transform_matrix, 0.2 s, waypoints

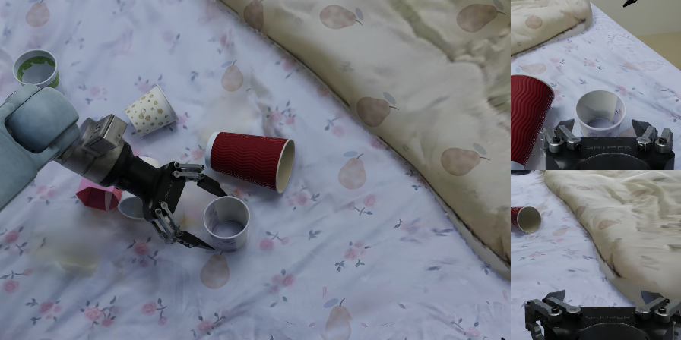R 309 -326 114, 80 22 -56, 29 -96 4, 104. L 467 96 54, -24 -78 -57, -96 26 4, 82. Camera 124 36 913, 45 1 -89, 2 -100 0
right matrix: 0.528 0.294 0.796 0.309 0.193 -0.955 0.225 -0.326 0.827 0.035 -0.561 0.114; gripper: 0.104
left matrix: -0.122 -0.964 -0.237 0.467 -0.561 0.263 -0.785 0.096 0.819 0.037 -0.573 0.054; gripper: 0.082

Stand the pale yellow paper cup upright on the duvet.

left matrix: -0.122 -0.965 -0.234 0.477 -0.561 0.262 -0.786 0.128 0.819 0.035 -0.573 0.094; gripper: 0.083
